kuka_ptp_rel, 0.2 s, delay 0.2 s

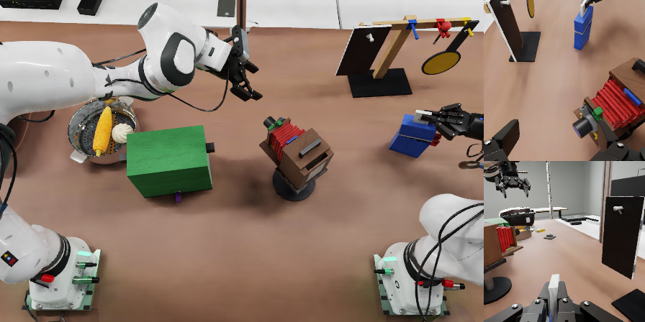R joints -50 8 5 -143 65 91 -153, 417 -575 231, 39 90 -20, 92 -39 0, 11. L joints -38 9 -12 -113 -50 151 74, 439 -49 341, 7 -70 -71, -99 -10 0, 89. Camera -151 -7 1105, 42 0 -91, 2 -100 1

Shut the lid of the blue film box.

R: PTP_REL {A1 -0.86, A2 2.88, A3 -0.31, A4 1.41, A5 -0.24, A6 -2.30, A7 -1.57}
R: GRIP(0.0)
L: GRIP(89.6)
